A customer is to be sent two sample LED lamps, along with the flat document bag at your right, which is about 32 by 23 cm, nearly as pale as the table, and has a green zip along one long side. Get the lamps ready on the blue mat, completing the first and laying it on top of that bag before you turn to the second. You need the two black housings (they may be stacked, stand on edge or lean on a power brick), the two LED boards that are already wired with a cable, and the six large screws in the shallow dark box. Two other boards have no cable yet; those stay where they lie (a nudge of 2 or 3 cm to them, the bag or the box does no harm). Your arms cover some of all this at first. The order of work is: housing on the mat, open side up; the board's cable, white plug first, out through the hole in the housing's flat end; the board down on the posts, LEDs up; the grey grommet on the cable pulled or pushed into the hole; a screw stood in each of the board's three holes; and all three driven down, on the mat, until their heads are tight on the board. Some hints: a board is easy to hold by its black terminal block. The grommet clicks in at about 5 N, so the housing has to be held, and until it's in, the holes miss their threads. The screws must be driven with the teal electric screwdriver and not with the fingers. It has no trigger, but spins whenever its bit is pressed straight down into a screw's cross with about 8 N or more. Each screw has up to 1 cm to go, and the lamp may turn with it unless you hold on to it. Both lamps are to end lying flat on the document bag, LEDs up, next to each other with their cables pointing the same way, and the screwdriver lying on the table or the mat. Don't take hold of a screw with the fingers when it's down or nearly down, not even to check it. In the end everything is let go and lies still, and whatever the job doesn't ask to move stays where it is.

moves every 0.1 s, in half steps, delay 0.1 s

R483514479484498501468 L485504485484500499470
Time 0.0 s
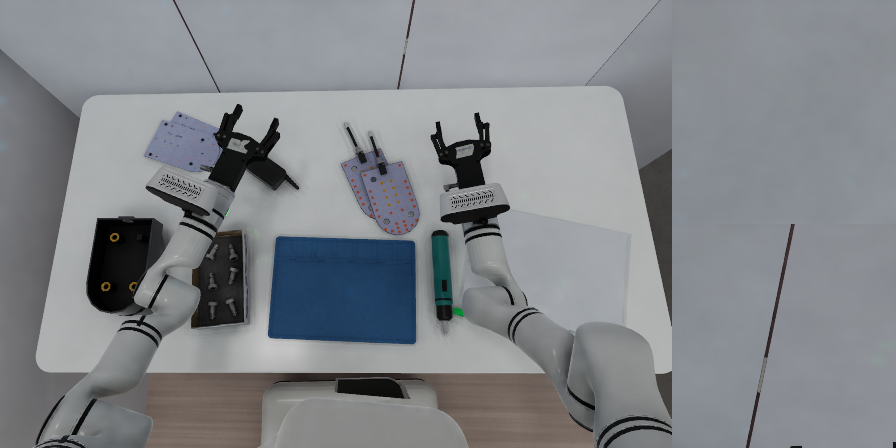C574 R549676350494509599597477508062e567625238 L460664350538505592592507462062e420630228

R466528458468496502468 L471508469468500498470
R452526448461494512479 L456506460466498500481
R448522450461494512495 L456506460466498500500
R448520450461494510500 L458506460464498502500
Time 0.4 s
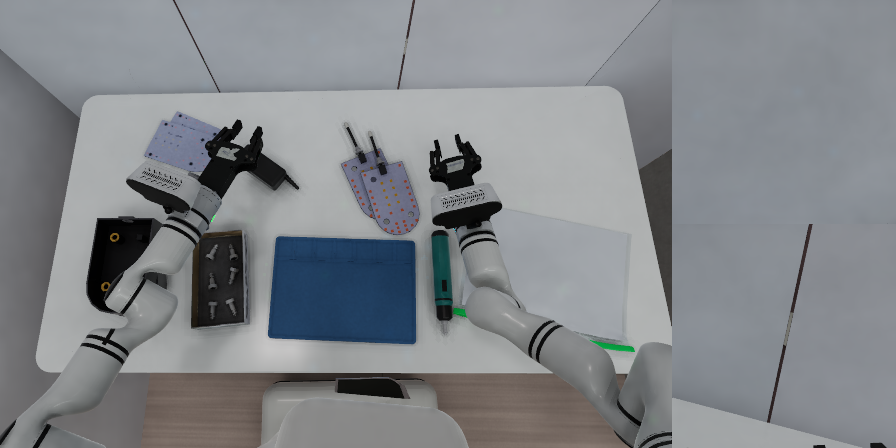C574 R544683341492532594596478515031e579623233 L455666344538524589592495462032e408626223

R446518451463494510500 L460506462464498502500
R448518452466496508500 L460506462464498502500
R450520454466496504500 L462504464466498504500
R452522454464494502500 L460502466466496504500
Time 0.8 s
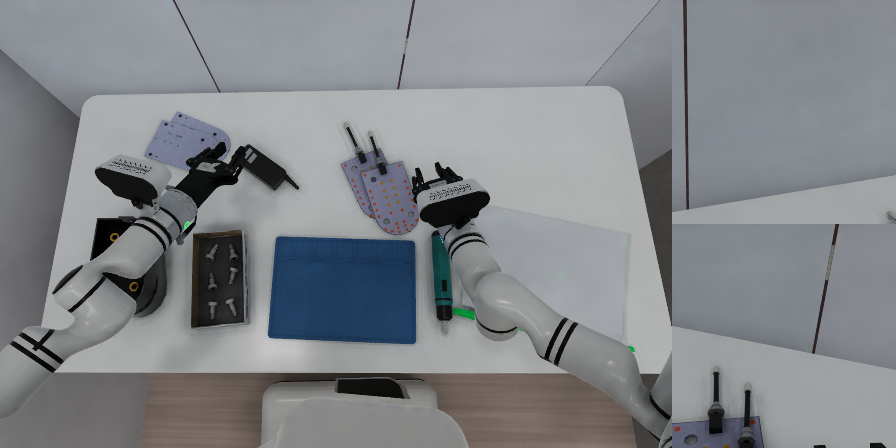C574 R535690330488558581597490521031e584618235 L447669335536548580593483468032e391611226

R454520456464494502500 L462502466466496504500
R456520456464496500500 L460500466468494506500
R456522456464496500500 L460500466468494504500
R473508479482496501500 L462502466466492504500
